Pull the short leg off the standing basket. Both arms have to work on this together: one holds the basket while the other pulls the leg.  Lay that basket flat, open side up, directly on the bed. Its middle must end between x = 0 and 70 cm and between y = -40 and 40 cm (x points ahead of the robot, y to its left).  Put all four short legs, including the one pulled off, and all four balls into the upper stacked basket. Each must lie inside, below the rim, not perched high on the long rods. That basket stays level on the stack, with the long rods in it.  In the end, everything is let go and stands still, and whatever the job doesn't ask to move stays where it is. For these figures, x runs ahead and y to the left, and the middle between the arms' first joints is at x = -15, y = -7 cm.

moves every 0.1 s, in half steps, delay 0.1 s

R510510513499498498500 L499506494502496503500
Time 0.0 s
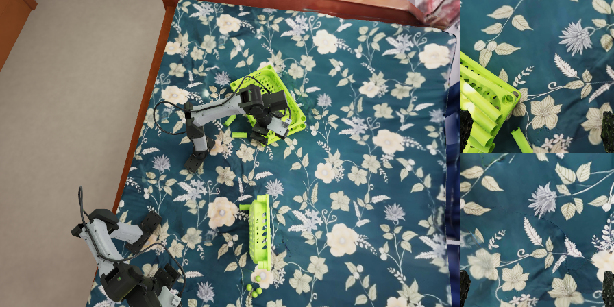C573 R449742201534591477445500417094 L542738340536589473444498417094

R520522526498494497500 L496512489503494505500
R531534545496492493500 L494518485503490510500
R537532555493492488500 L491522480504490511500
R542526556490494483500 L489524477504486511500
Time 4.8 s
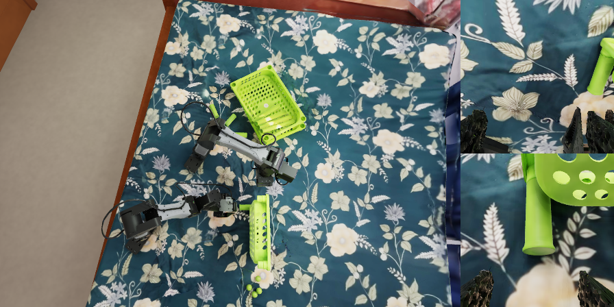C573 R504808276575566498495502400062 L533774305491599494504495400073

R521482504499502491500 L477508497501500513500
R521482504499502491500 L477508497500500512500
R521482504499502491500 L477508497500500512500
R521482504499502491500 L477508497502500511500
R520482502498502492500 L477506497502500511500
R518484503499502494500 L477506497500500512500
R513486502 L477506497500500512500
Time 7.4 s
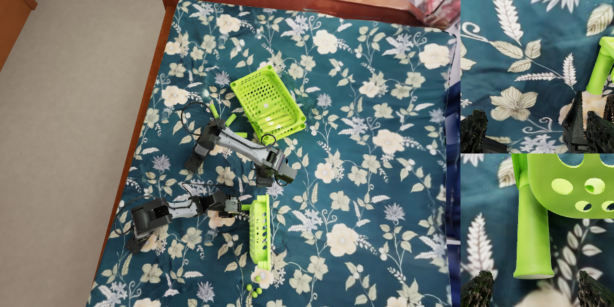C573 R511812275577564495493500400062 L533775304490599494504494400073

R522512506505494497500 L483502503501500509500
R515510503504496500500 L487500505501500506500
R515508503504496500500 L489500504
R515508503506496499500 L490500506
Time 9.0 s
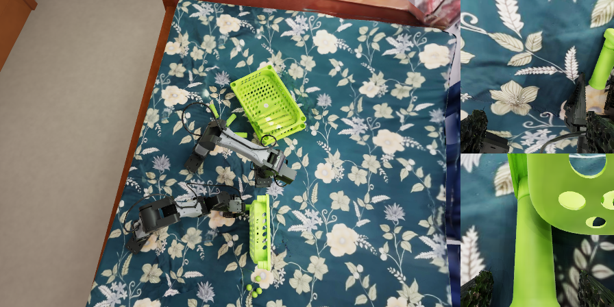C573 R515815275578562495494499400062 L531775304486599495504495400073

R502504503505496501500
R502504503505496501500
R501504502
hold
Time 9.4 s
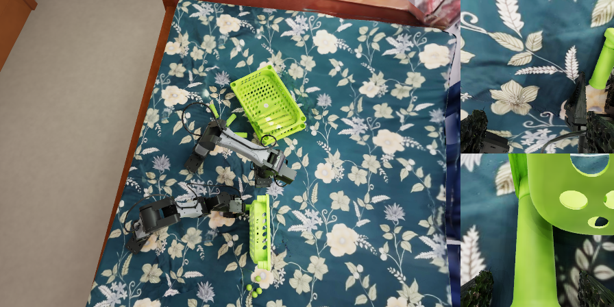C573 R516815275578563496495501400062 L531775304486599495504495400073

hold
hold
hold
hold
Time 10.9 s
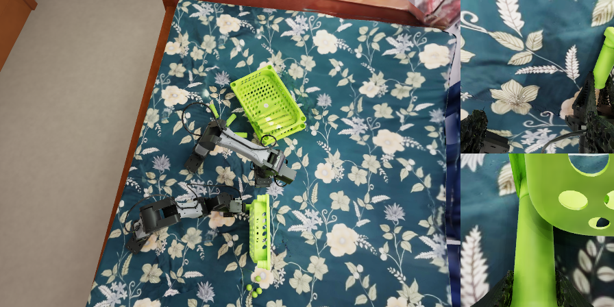C573 R516816276578563498496502400029 L531775304485599495504495400073

R466502490497482499490
R453502488497480502490
R443502482495476503490
R439504483494474506490
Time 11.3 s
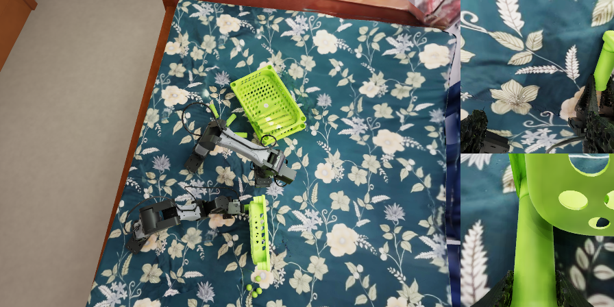C573 R514815275579561504503503400029 L531775304485599495504495400073

R438502481496472505490
R438504481496470505490
R438504481496470505490
R438504481496468505490
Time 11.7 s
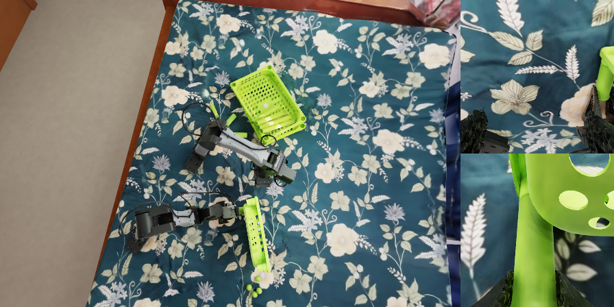C573 R508815271578561513515503401029 L531775304485599495504495400073

R440504484496470505490
R441504486496470505490
R445504489496474505490 L495510487500494507500
R448504491496476505490 L491522473499488514500
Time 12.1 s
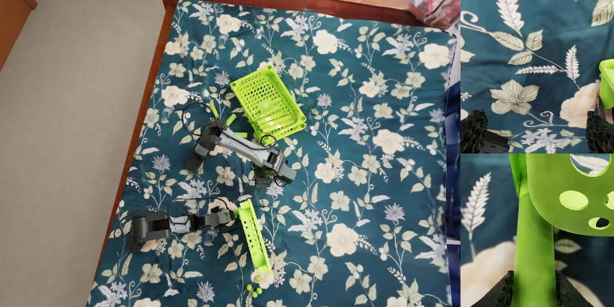C573 R502815267576561522526502404029 L531775304485599495504495400073

R456504496496480505490 L484538454499480522500
R460504498497484506490 L481554439499474531500
R464504502497488506490 L479564429498470536491
R468504505499490505490 L482564427496468537491
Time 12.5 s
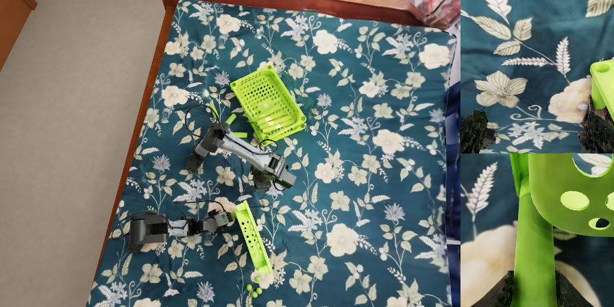C573 R499815265575561527533501406029 L528779299477597492512495401071

R471504506499492505490 L485558423495466535490
R471502506500494507490 L487554419492466535494
R471502506500494507490 L491554415490464531493
R471504506500494507490 L495554412488464530500
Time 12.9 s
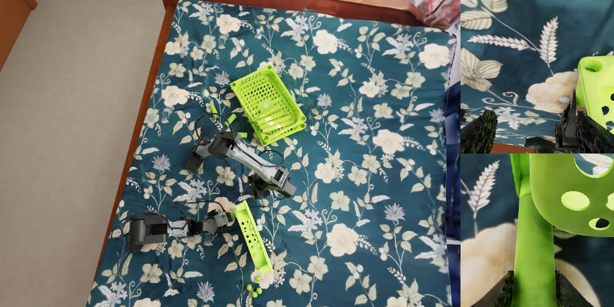C573 R499815265575561527534501406029 L523788290460591487527499404058

R471504506500494507490 L487550415487468526500
R471502506500494507490 L478548420487472521500
R471502506500494507490 L481536439490480515500
R471504506500496507490 L474530455491488517500
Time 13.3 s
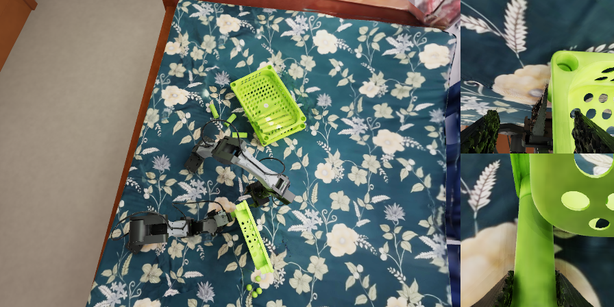C573 R499815265574561528534500406029 L520794281452585477541498409055

R474502506500496507490 L475524466491492517500
R472502507501496506490 L470524469492494518500
R471502506501496506490 L467522471493496520500
R474502506501496506490 L476520475495498515500
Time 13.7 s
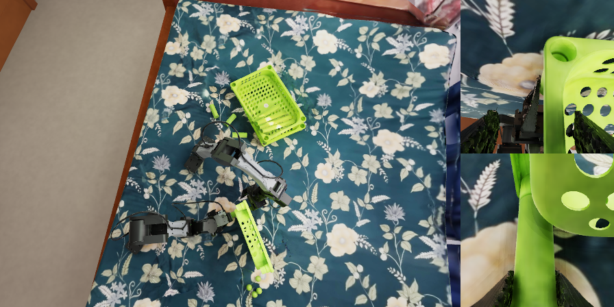C573 R499815265574561528535500406029 L516795277448580472544497410055

R472504507500496507490 L478520478495498515500
R474502506500496507490 L480522482495498515500
R471502506501496506490 L478522483495498515500
R473502505501496506490 L483522482495498512500
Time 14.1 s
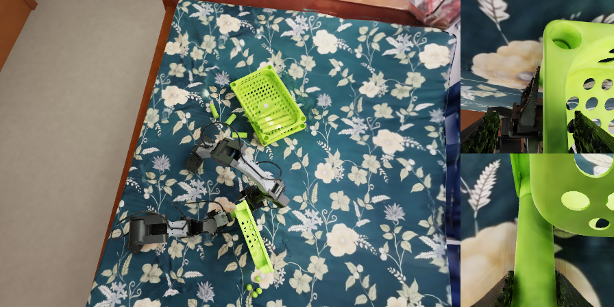C573 R499815265574561528535500406029 L513795275444577469545497411055

R471504506500496507490 L483522482497500511500
R472502507500496507490 L483522482497500511500
R474502506501496506490 L480522482496500514500
R474502506501496506490 L482522485498500513500
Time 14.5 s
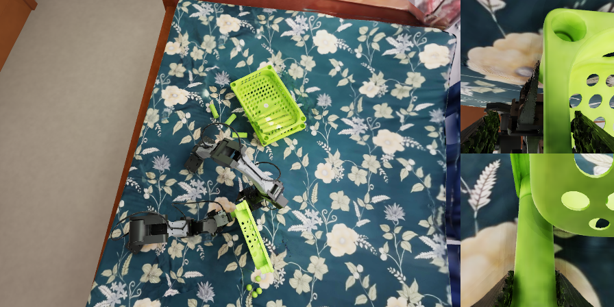C573 R499815265574561528535500406029 L511796274442575468545497411055

R472502507500496507490 L487522487499498510500
R474502506501496506490 L489522490499500510500
R473502505501496506490 L489522490501500509500
R474502506501496506490 L490520492501500509500
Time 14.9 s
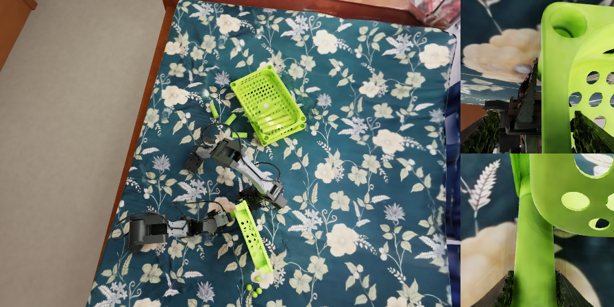C573 R499815265574561528535500406029 L510796274441574467545496411055

R474502506501496506490 L490520492501500509500
R474502506500496507490 L490520492501500509500
R474502506500496507490 L490520492501500509500
R474502506500496507490 L490520492501500509500
R474502506500496507490 L491520493502500508500
R474502506500496507490 L492514495
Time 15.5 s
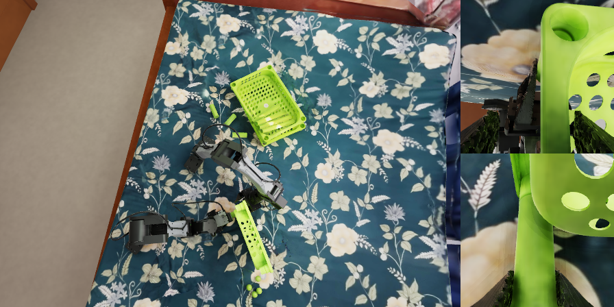C573 R499815265574561528535501406029 L510797273440572466546497411055

R477504504500496504490 L495506496
R486502504
R492502502
R493502504
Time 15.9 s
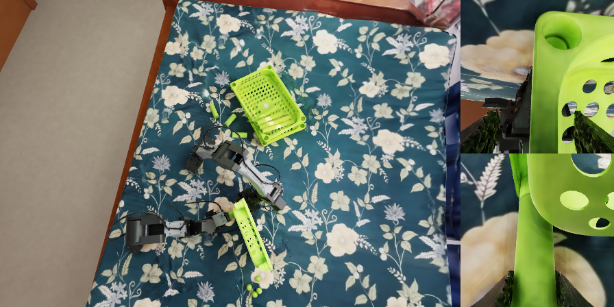C573 R496815265573563528535501406029 L509798273438571467545498411055

R495502503 L504502500
R493502504
R495502503
R495502503
R494502501
R495502503
R495502503
R493502504
R495502503
R495502503
R495502503
R495502503 L509500499
R495502503 L515502498
R495502503 L513500499499500498460
R495502503 L511496498498502497460
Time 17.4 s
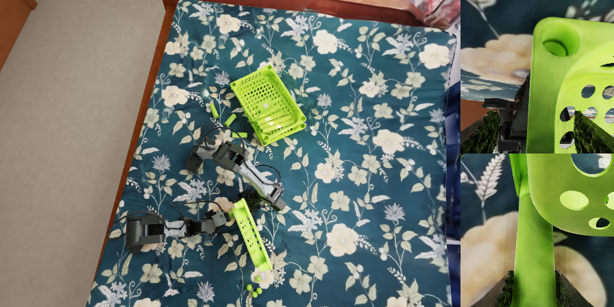C573 R496815265573563528536501407029 L509800272437571468545499411046

R497502502 L509492499498502497463
L507492500498502497483
L507492500498502497484
L507492500498502497484
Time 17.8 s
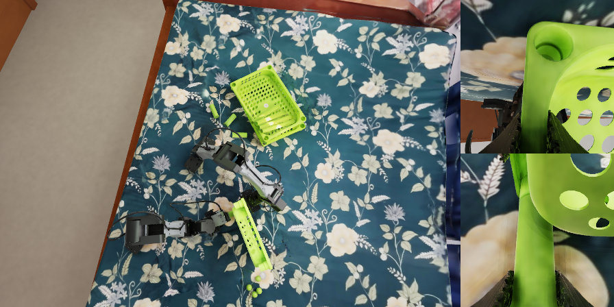C573 R496815266572563529536501407029 L509800272437571467545499411017

L507492500498502497484
R488500495 L515490503
R476500491 L522490506
R465500488 L528490509
R457504486 L538492513499502494490
R452510482499500505490 L547496517498502489490
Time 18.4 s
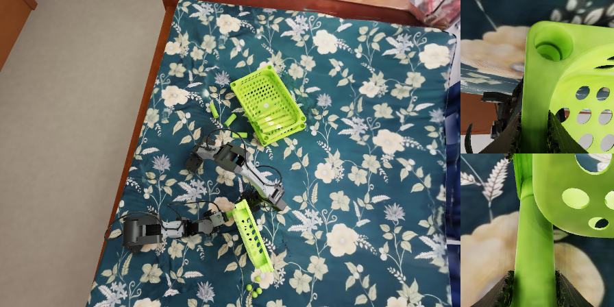C573 R494813265574560529536501407029 L508798272434567467546502411016

R448516479498500508490 L556500520498504485490
R445520477497500511490 L565504524498504480490
R438528474496500514490 L573508529497504476490
R439530475497500515490 L566510529500502477490
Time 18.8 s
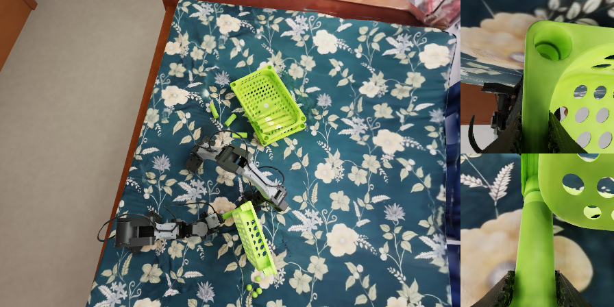C573 R488812263575559530536501407029 L511797272433566466546502411016

R462508483 L530504519501504486490
R467502483 L509500507499508491490
R465500484 L504500502499508494490
R468498484 L503498501499508494490
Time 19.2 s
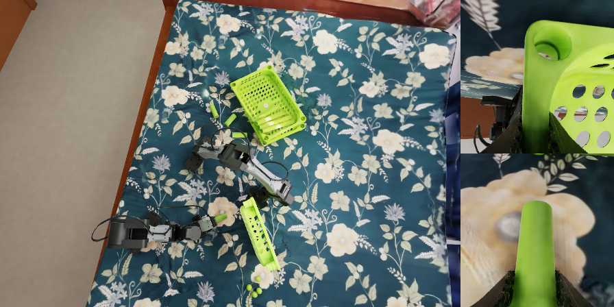C573 R480814260573562529536502407029 L517798275437570465548499412016

R473496486 L503498501500506496490
R481494488 L501498502500506496490
R488494491 L501498502500506496490
R489494493 L501498502500506496490
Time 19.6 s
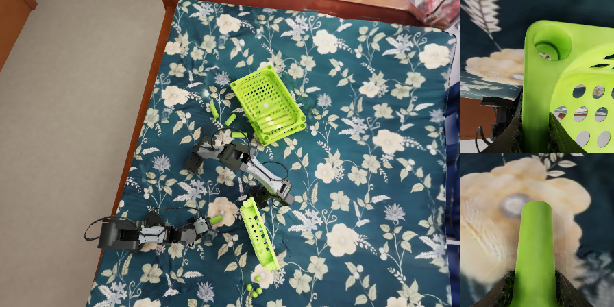C573 R475813258572563529536502407029 L517798275438570465548499412016

R488494491 L501498502500506496490
R489494490 L501498502500506496490
R489492490 L500496500500506496490
R493496492 L500496500
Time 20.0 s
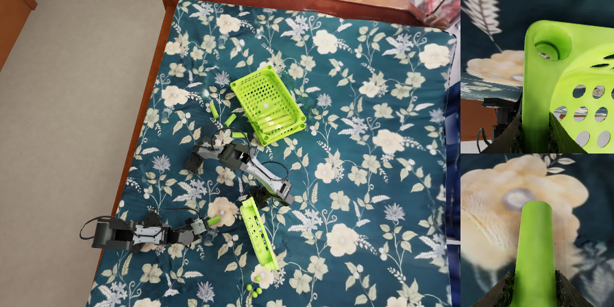C573 R473813257572563529536502407029 L518798275438571466547499412016

R497498495 L499496498
L499496498
R502498496 L496496498
R502498496 L496496498
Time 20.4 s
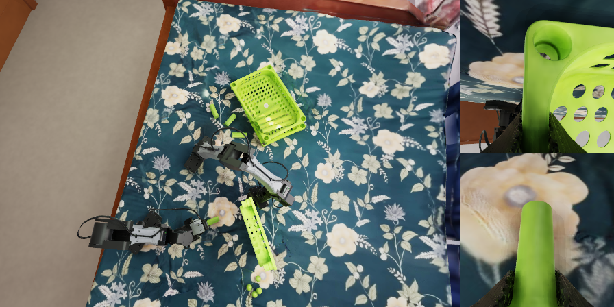C573 R472812257572563530537502407029 L518798276439572467546498411016

R505496497 L496494498
R505496497 L496494498
R507496496 L496496498
R507494496 L496494498
R507494496 L496496498
R507494496 L496494498
R507494496 L496494498
R508494498 L496494498
R508494498 L496494498
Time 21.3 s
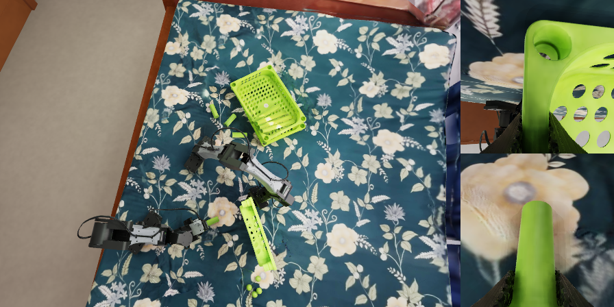C573 R471813257572563530537502407029 L518798276439572467546498411016

R506494499 L496496498
R506494499 L496496498
R506494499 L496496498
R506494499 L497496499
R506494499 L497494499
R506496499 L499496498
R506496499 L499496498
R506496499 L497496499
R506496499 L497496499
R506496499 L497496499
R506496499 L497496499
R506496499 L497496499
R506496499 L505482504500496496490
R506496499 L512470512501492490490
R506496499 L511474519506484478490
R506496499 L511478526509476467490
R506496499 L507484531510470457490
R504498500 L516494528511466452490
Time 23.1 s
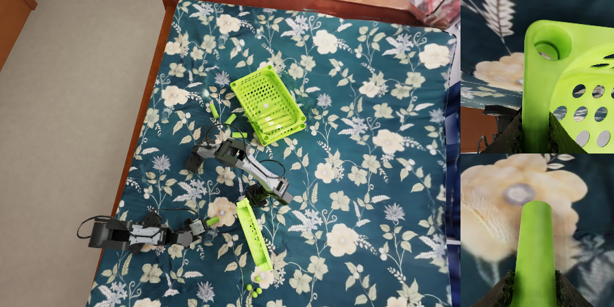C573 R472812257572563529537502407029 L516797278445577468549499413016

L527504526513466448490
L536508525516464449490
L543502530522466450490
L550492533526468450490
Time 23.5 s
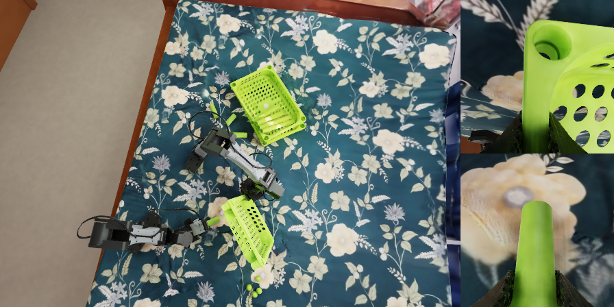C573 R472812257572563529537502407029 L516796285465589470559496419016

L558484540529470451490
L559482549533470453490
L555488554534470452490
L551494556534470452490
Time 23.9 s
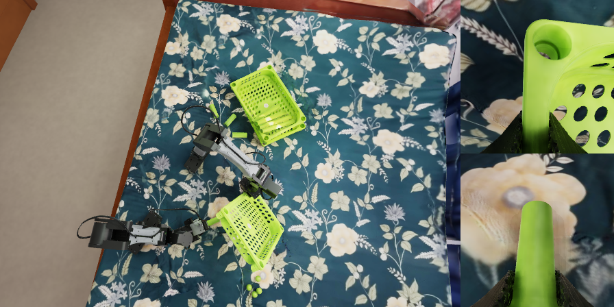C573 R472812257572563529537502407029 L520795291485597483567497426016

L549500555533470450490
L550502557533468450490
L553506559534466447490
L555510563536466446490
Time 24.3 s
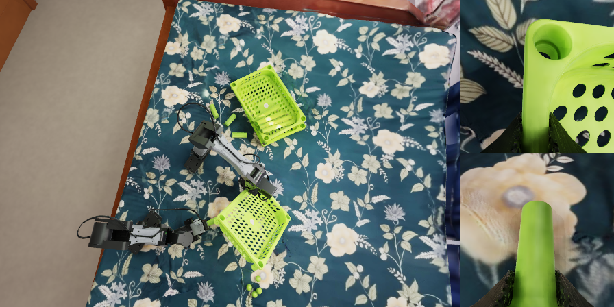C573 R472812257572563529537502407029 L524795297502600499572498431016

L554512564536464446490
L553512566536464446490
L548512569538464445490
L545510569539464447490
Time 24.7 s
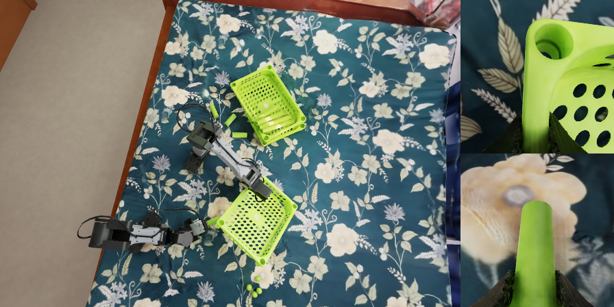C573 R472812257572563529537502407029 L527798304519597517578496438016

L542512563539468447490
L542514559539468447490
L537512543528476453490
L532512539524478458490
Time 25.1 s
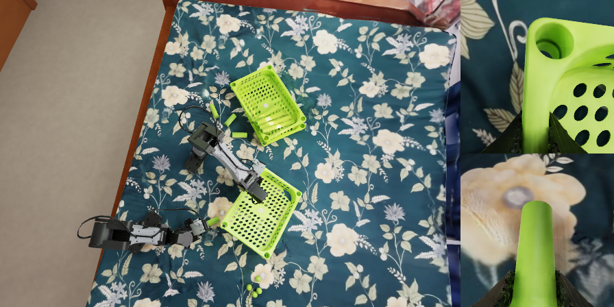C573 R472812257572563529537502407029 L530801312531587537583494445016

L530512538522480462490
L527508530517484467490
L524510525513486471490
L519512521510490473490
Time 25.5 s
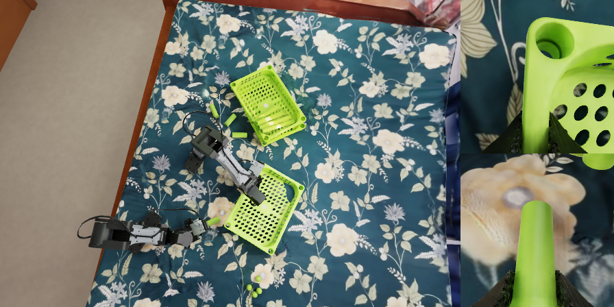C573 R472812257572563529537502407029 L531803315537580547586491449016

L517514520509490476490
L516516519508492479490
L514518515506492483490
L510520517504494484490
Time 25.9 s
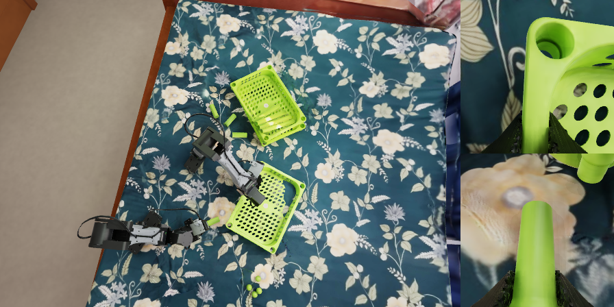C573 R472812257572563529536501407029 L533805316539577550586488451016

L507518517505494485490
L506514518505494488490
L503510517506494490490
L501508518507496491535
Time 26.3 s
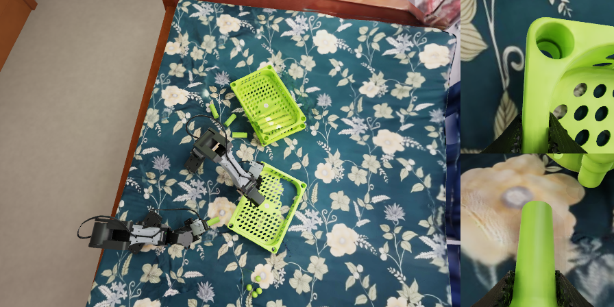C573 R472812257572563529536501407029 L534807316541576550586485451016

L501508518505496492535
L501506518505496492527
L501506518505496492500
L501506518505496492500
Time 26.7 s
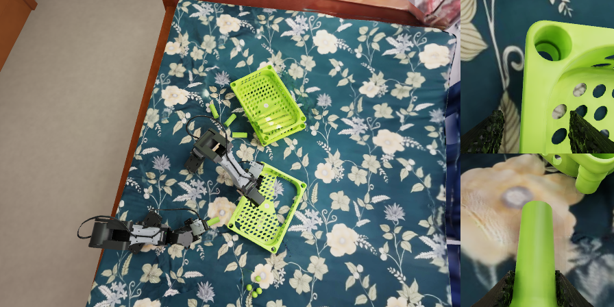C573 R472812257572563529536501407029 L533807316541576550586485451049

L501506518505496492500
L501506518504496491500
L501506518505496492500
L504502514504496491500
L509498511503496489500
L509498511504496491500
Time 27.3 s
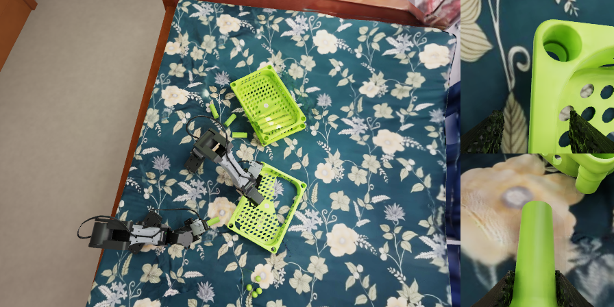C573 R472812257572563529536501407029 L533808317540576551586487451049

L508498509504496491500
L508498509503496489500
L508498509503496489500
L509498511503496489500
L509498511504496491500
L508498509503496489500
L509498511503496489500
L509498511504496491500
L509498511504496491500
L509498511504496491500
L509498511504496491500
L508498509503496489500
L508498509504496491500
L507498508502498492500
L507498508503498494500
L506498506503498494500
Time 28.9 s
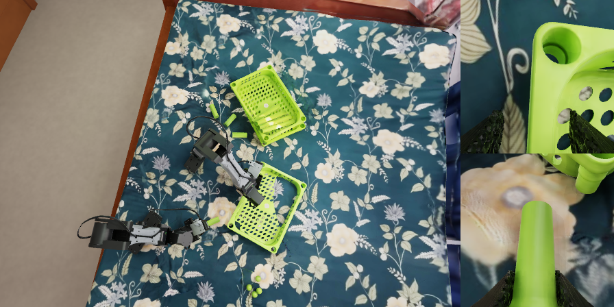C573 R472812257572563529536501407029 L533808317542575552586485452049

L504498507501498495500
L504498507
L503498505
L503498505
R500492500 L498476501
R500484500 L496454498
R501474506500498500490 L486428492496504500500
R505464513501494497490 L480402482487508505500
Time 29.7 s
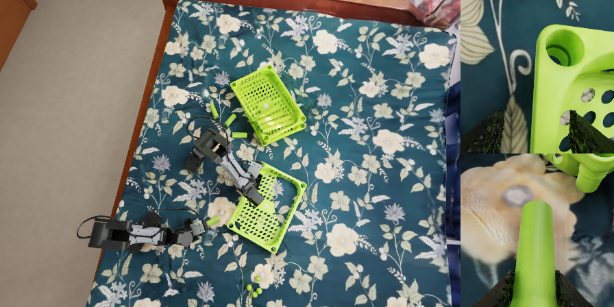C573 R472812257572563529536502407029 L532807317541574553587486452049

R507470512 L483410482484508505500
R511466523501490497490 L467424480479512512500
R513460534502486496490 L448440479478518522500
R517450545503482494490 L431446473473522530500
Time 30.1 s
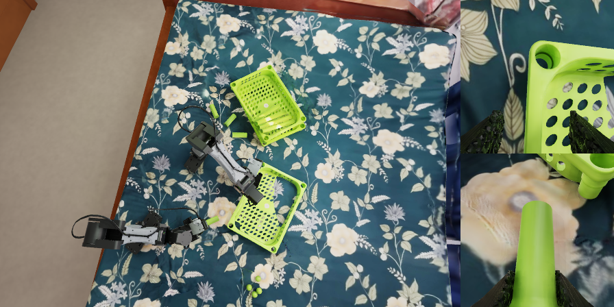C573 R472809258572563531538502408029 L530795315542578546586482451049

R520446551504480491490 L423446468472524531500
R518450554507478491490 L420450466471524533500
R517452557507476491490 L416456464472524535500
R517448560508474490490 L414456465470522536506
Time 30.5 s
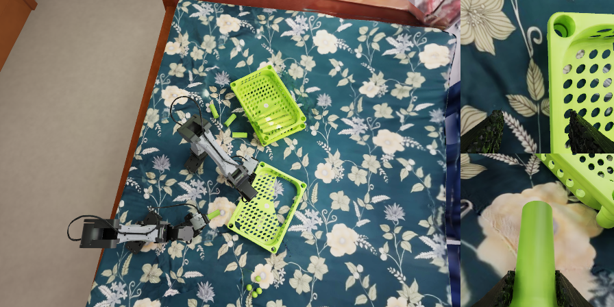C573 R474804264571561536546500411029 L521789312535588532583487445049

R517444564508472490490 L411454464470522536506
R515444565510472489490 L410452465470520536505
R513444566511472491490 L409452463470520536500
R512448565509472492490 L409454463470520536500
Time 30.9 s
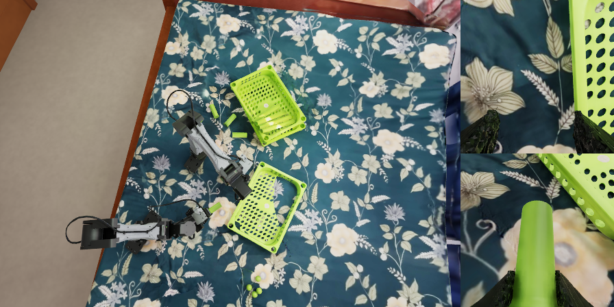C573 R476799272569557545554500416029 L510784307523596518579492439056

R512450560509474492490 L412458466472518535500
R508462549509478495490 L430464472477514528500
R504470542508480498490 L441472470479512524500
R503474537506482499490 L450478469479510519500
